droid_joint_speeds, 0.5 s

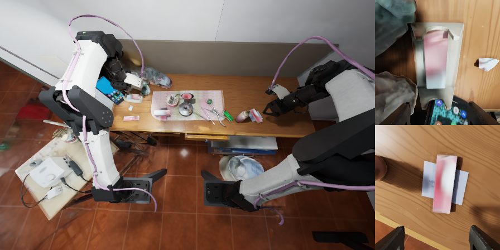R joints -32 124 107 -71 -8 -62, 376 -437 114, 11 10 -99, 50 -87 -3, 51. L joints 5 149 147 -88 -8 97, 491 294 95, -1 14 -99, -100 4 2, 44. Camera 136 -45 579, 31 1 -95, 3 -100 0

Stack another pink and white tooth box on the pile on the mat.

[0.00, 0.01, -0.10, 0.12, 0.01, 0.06, 0.42, 0.00, 0.00, 0.00, 0.00, 0.00, 0.00, 0.51]
